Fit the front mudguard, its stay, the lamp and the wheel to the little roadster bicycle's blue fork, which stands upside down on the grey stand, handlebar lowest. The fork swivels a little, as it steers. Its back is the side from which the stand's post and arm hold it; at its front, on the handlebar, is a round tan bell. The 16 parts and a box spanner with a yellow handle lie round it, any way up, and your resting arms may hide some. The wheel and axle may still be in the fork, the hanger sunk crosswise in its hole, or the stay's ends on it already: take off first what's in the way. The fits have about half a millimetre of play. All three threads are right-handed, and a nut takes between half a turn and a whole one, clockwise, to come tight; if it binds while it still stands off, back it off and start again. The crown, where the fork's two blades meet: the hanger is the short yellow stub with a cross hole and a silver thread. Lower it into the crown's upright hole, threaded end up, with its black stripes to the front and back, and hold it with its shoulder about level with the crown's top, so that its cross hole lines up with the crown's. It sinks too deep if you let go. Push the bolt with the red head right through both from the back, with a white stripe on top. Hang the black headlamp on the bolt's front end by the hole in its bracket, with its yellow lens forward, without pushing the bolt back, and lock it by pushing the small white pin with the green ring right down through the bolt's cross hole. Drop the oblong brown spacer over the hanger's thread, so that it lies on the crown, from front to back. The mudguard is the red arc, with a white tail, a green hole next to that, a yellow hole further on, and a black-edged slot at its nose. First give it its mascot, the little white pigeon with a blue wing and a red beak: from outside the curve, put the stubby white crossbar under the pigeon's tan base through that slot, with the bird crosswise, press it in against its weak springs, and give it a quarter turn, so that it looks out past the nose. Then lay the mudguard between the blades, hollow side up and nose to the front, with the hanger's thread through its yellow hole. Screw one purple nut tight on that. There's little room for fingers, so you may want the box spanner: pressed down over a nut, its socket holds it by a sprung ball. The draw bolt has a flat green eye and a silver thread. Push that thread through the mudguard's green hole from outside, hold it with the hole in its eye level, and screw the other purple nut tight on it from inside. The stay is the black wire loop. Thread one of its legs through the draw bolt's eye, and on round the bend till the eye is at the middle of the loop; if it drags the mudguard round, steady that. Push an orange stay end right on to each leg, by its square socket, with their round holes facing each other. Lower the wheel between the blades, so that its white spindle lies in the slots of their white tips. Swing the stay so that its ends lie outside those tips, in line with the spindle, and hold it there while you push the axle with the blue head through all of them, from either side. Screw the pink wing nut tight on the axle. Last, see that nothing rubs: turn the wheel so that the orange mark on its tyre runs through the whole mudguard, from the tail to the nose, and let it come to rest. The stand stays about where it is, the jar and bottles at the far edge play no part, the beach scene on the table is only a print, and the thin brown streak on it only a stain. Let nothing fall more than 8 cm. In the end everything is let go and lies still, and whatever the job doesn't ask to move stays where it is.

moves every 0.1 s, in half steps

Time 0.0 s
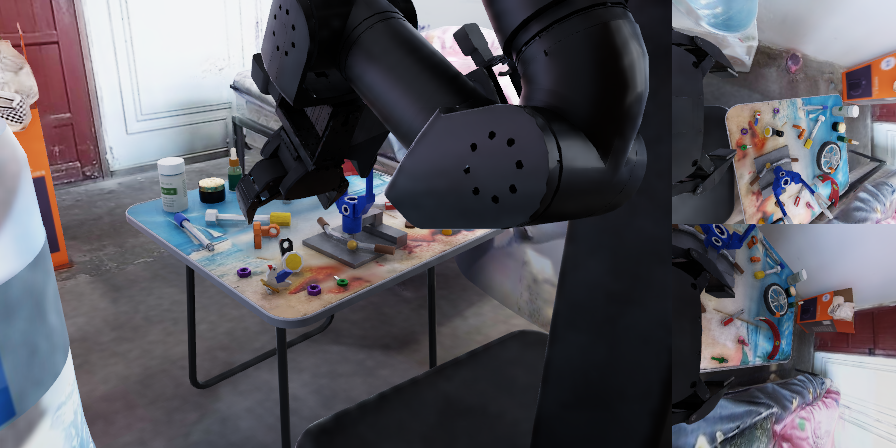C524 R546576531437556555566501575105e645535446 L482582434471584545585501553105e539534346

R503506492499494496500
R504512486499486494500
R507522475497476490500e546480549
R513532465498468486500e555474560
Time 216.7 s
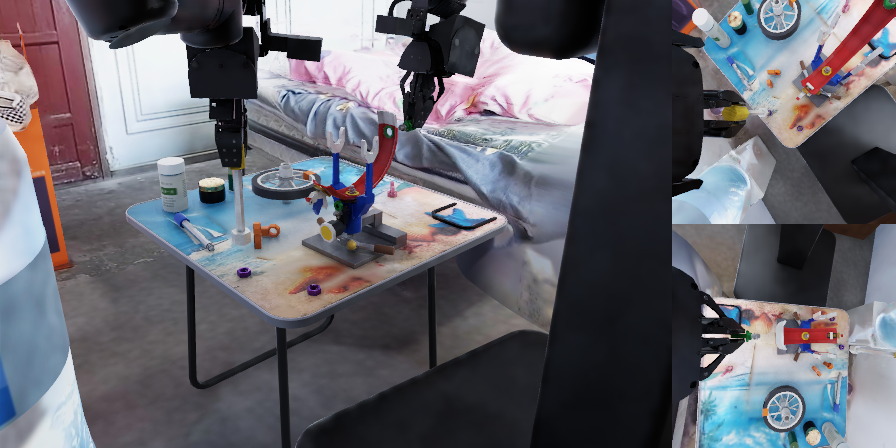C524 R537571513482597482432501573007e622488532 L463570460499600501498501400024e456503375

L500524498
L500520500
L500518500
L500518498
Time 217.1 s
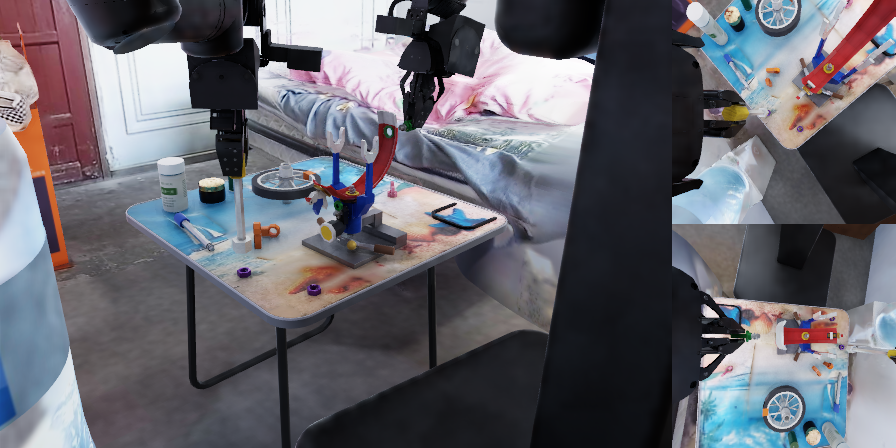C524 R537571513482597482432501573007e622488532 L463574460499600501498501400024e456504375

L500518498
L500516498
L500514500
L500514500
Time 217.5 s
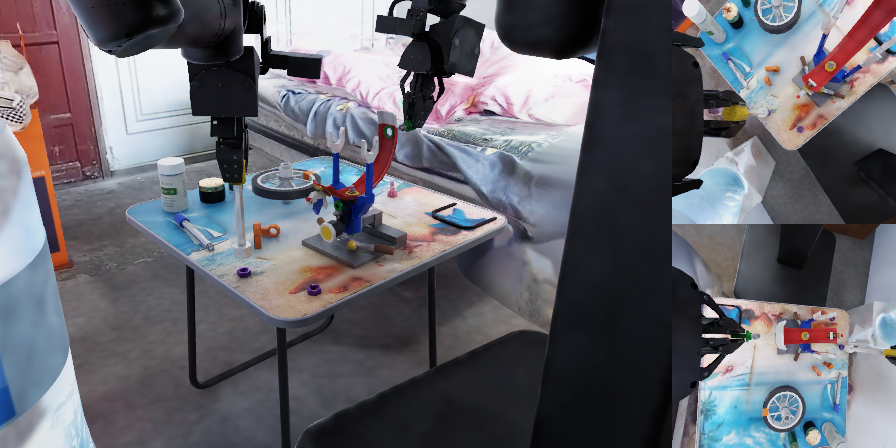C524 R537571513482597482432501573007e622488532 L463576460499600501498501400024e456505376

L500514500
L500512498e498494502
L500510498e496494501
L498508500
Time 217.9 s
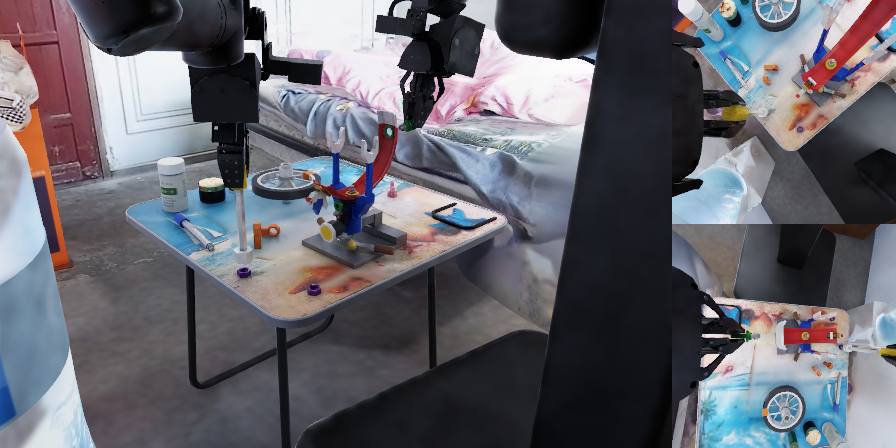C524 R537571513482597482432501573007e622488532 L463578460499600500498500400024e456505376

L498510500
L498510500
L498510500
L500512500
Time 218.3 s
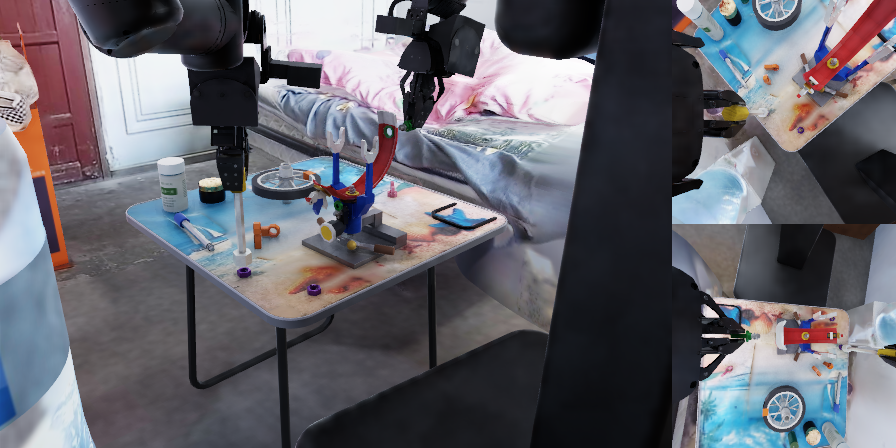C524 R537571513482597482432501573007e622488532 L463580460499600501498501400024e456505376

L500512500
L500512498
L500510498
L500508498
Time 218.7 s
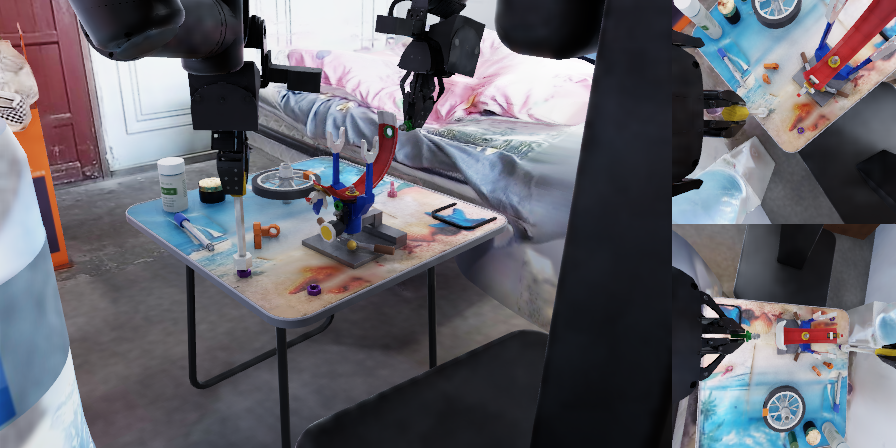C524 R537571513482597482432501573007e622488532 L463581460499600500498500400024e456505376

L500506500
L500504500
hold
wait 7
L500504500502498498490
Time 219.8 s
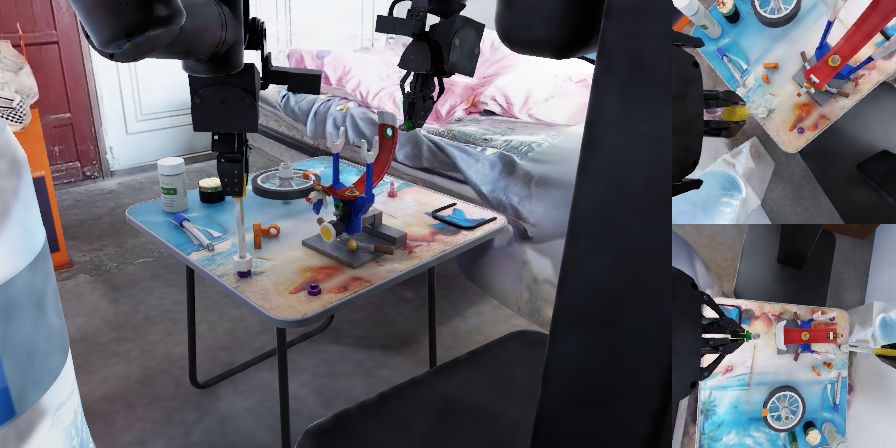C524 R537571513482597482432501573007e622488532 L463582460499600501498501400024e457505377

L502506500
L500504498
L498502500
L498504500
L500506500
L500500500
hold
L500498500
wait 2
L500498500498500500490
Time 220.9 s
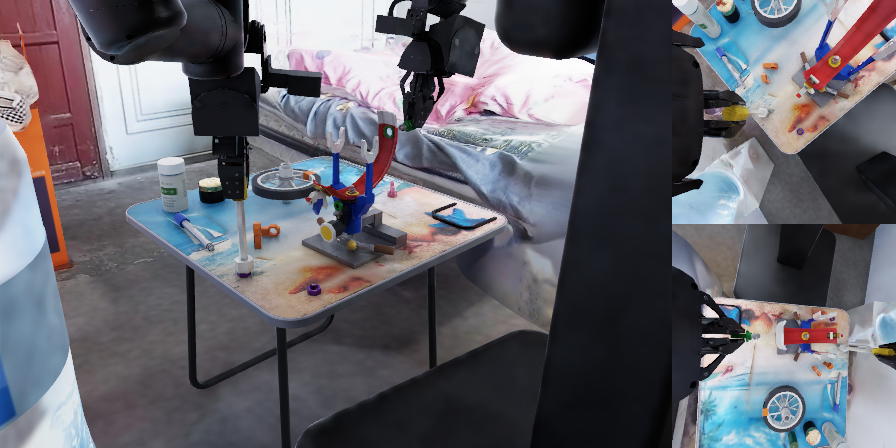C524 R537571513482597482432501573007e622488532 L463583460500600501499501400024e457506376

L498498500498494500490
L496502501500486500490
L498506500500496500490
L502508498500508500490
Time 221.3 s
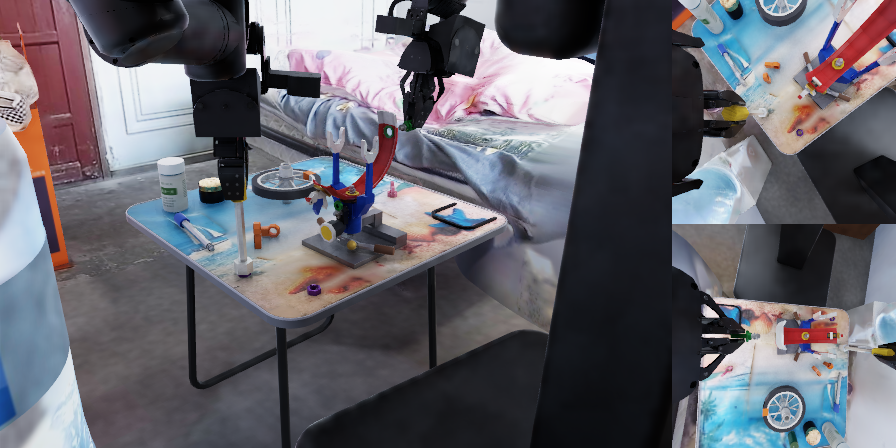C524 R537571513482597482432501573007e622488532 L463583460500600500502500400024e457506377

L501508496500516500490
L499506496500518500490
L498506498500508500490
L498506500500496502490
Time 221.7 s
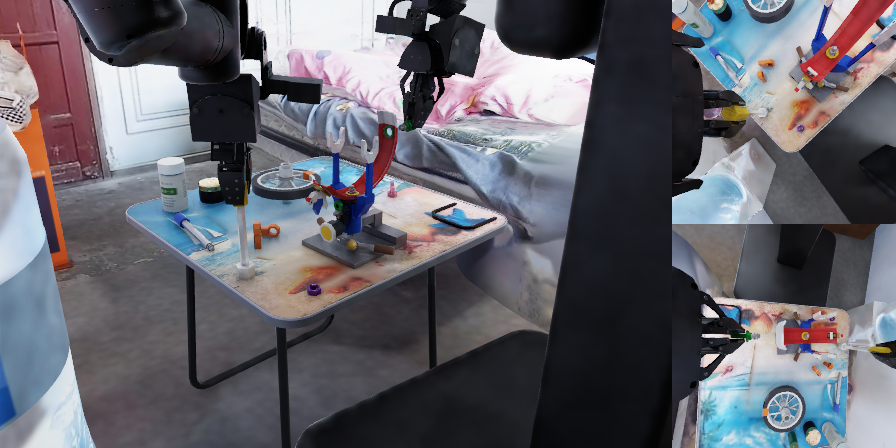C524 R537571513482597482432501573007e622488532 L463585460500600501494501400024e457506376

L500508502500486502490
L504506501500482500490
L504504501500488500490
L504502501
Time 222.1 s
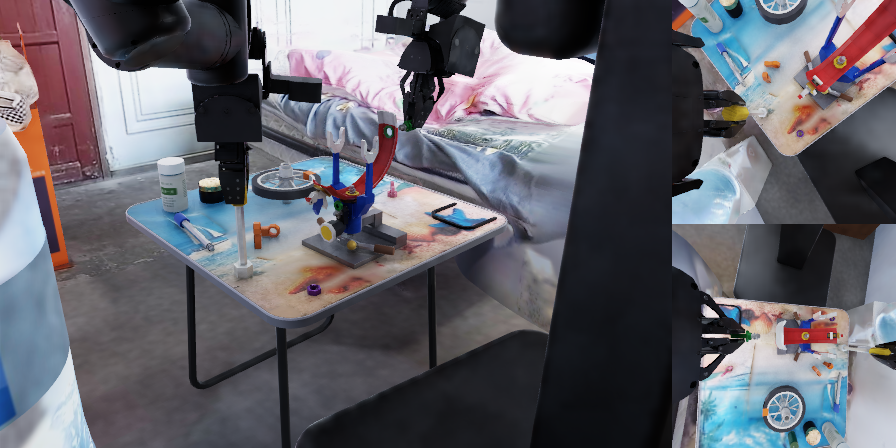C524 R537571513482597482432501573007e622488532 L463585460499600501503501400024e457507377

L502502500500510498490
L502500502500520498490
L498500498498508500490
L499500496498494500490
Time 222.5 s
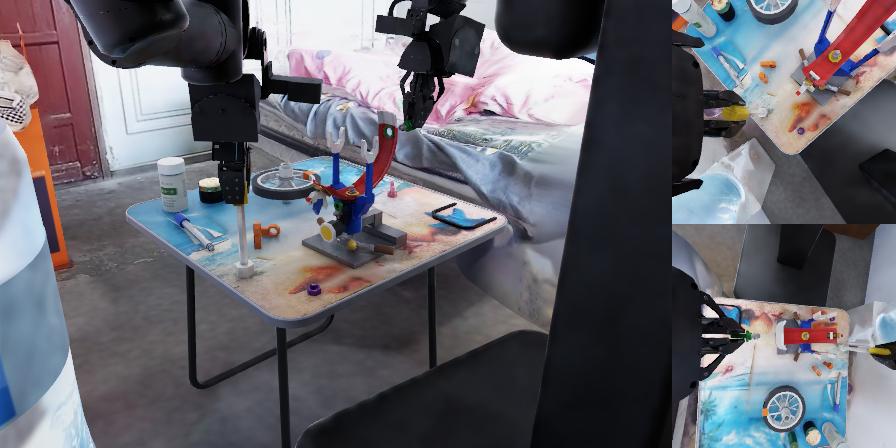C524 R537571513482597482432501573007e622488532 L463585461499600501496501400024e457506377

L501500496
L503504496
L502504498
L502504498
L500500500
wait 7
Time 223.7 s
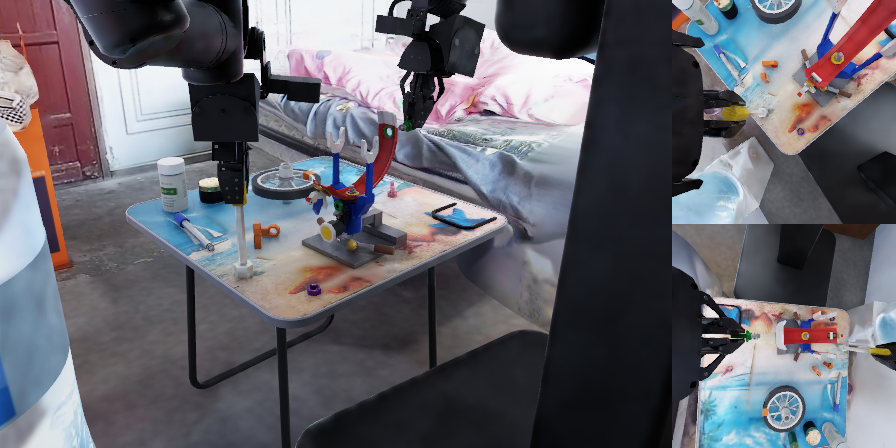C524 R537571513482597482432501573007e622488532 L463585460500600500499500400024e457507377

R518514519502498498494
R534526533
R543530538
R528520520
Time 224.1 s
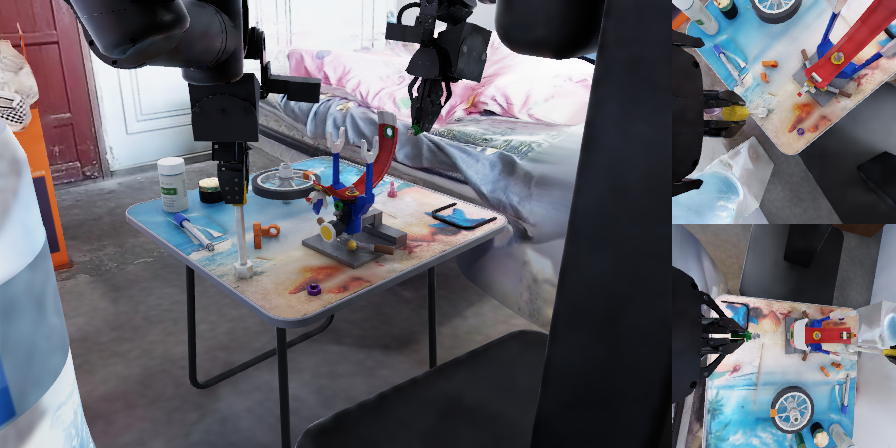C524 R542574519482597484431500572007e627487531 L463585460500600500499500400024e457507377

R522518515
R520516515
R524518517
R518514513
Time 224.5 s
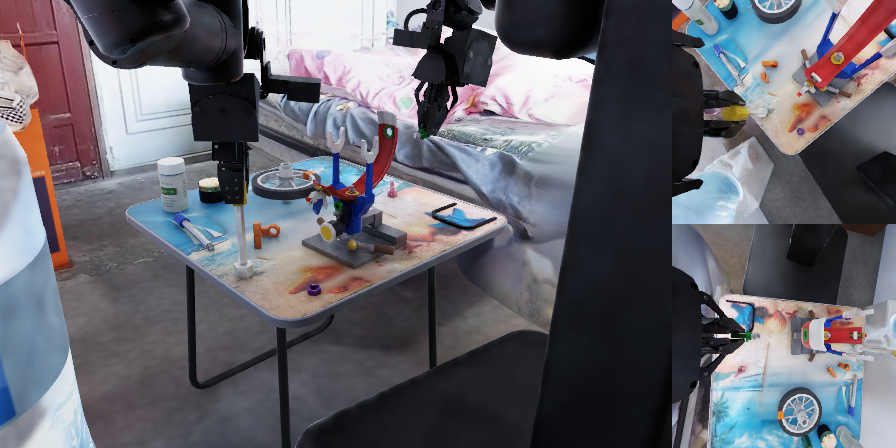C524 R545577522482597484431500572007e630487530 L463585460500600500499500400024e457507377

R515512508
R513510508
R513510508
R513510508
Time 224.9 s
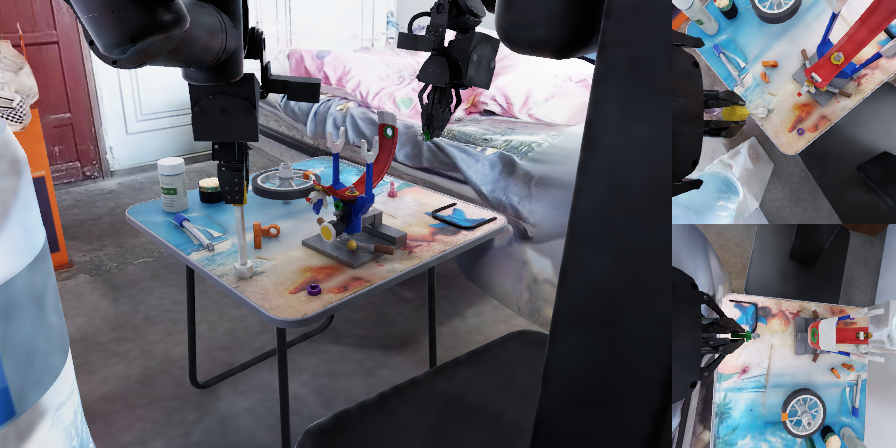C524 R547578524482597484431500572007e631487530 L463585460500600500499500400024e457507377

R513512508
R509508505
R508506501
R504502499
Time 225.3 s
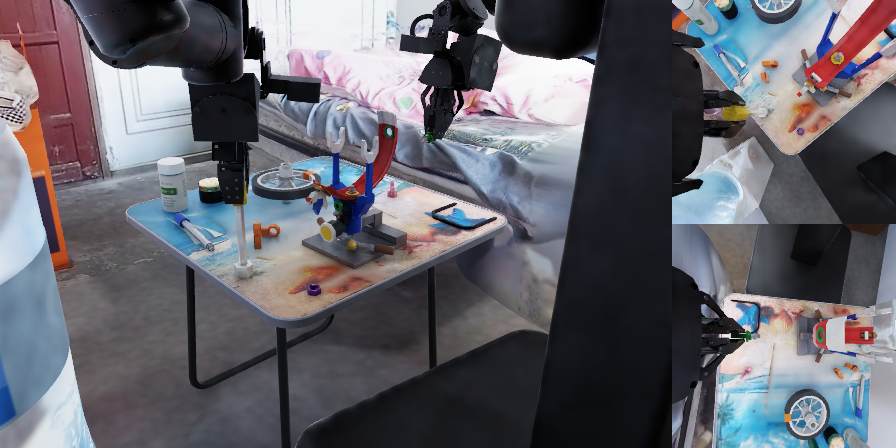C524 R548579525483597483431500573007e632487530 L463585460500600500499500400024e457507377

R502502498
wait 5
L500488500
L500476500
L511446512502498502490
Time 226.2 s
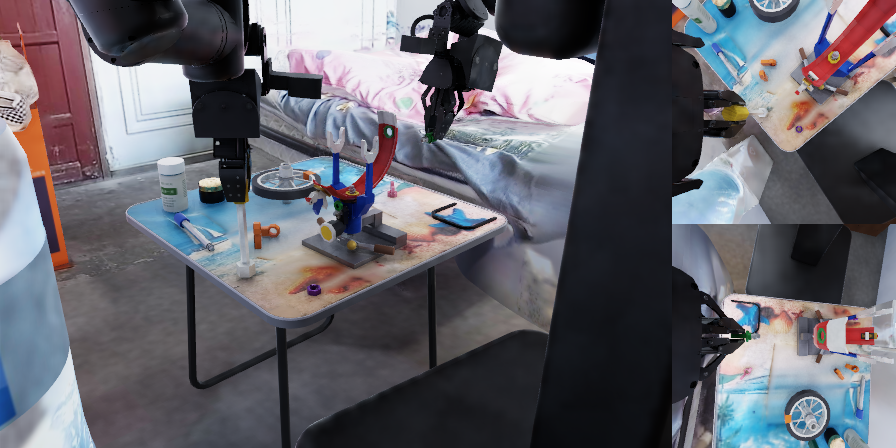C524 R549579525483597483431500573007e632487530 L464584459500600499499499400024e457506377

L519424521504494503490
L540410536506494501490
L551408541504492501490
L559408544504492501490
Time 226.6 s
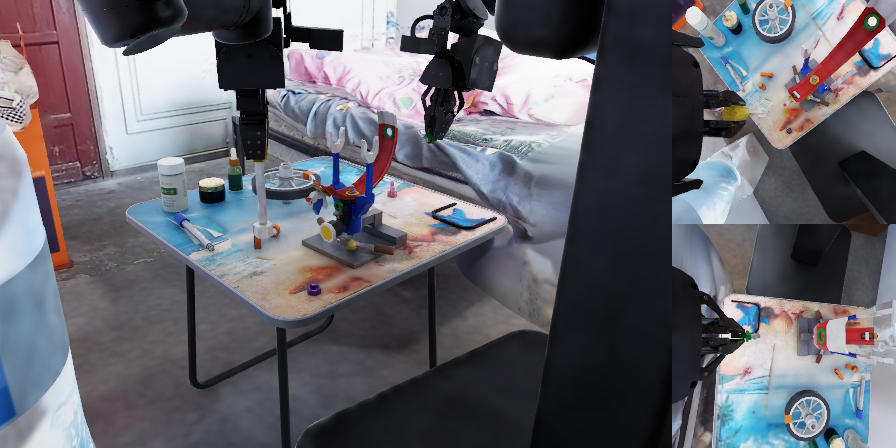C524 R549579525483597483431500572007e632487530 L473566464500600498505498400024e456505382

L555410544506492503490
L559414544506490503490e491476567
L564420547506488501490e491468582
L550446535504494503490
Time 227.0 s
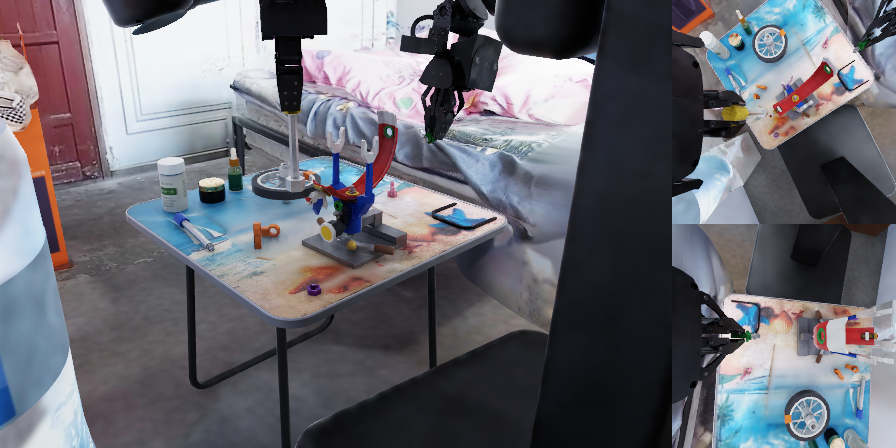C524 R549579525483597483431500572007e632487530 L484552471500600499512499401024e455502394

L531472524504496503490
L520486517
L520484517502496500490e493468533
L520484519e491458537
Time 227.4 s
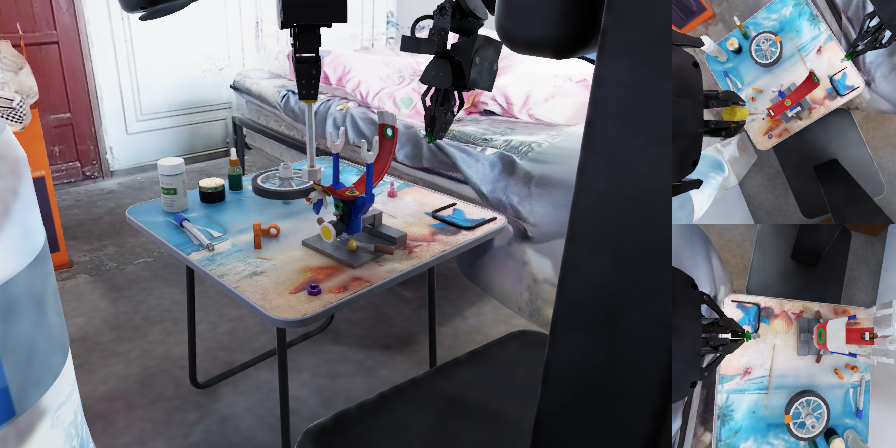C524 R549579525483597483431500572007e632487530 L491549475501600500515500401024e455500402

L520482519502496502490
L522484517
L513488512
L512492514504496503490e497466526
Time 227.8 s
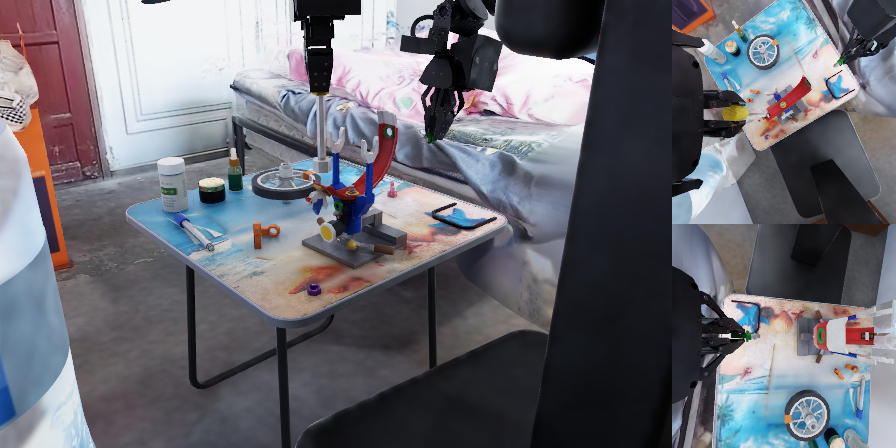C524 R549579525483597483431500572007e632487530 L495547478501600500517500401024e456496408

L518494517504494503490e499460534
L522490519502496502490
L522492519502496500490
L522492519502494500490
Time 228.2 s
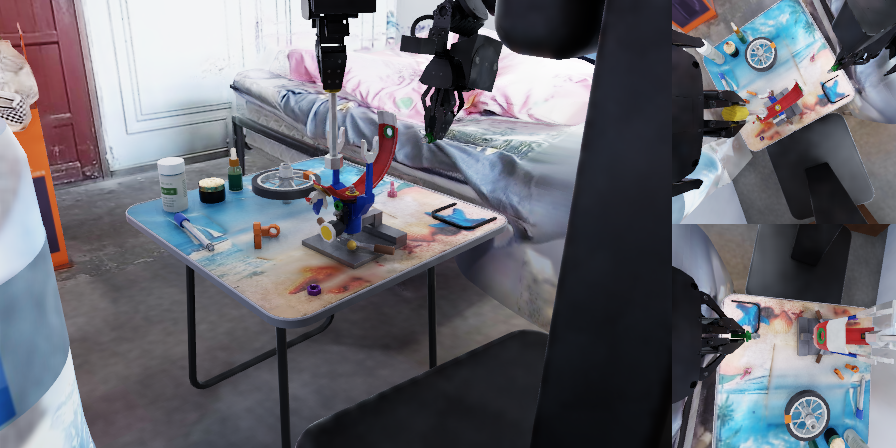C524 R549579525483597483431500572007e632487530 L500546480500600500520500402024e457491415

L520492519e507468535
L518492519502496500490e506462533
L510490515
L510500513502496502490
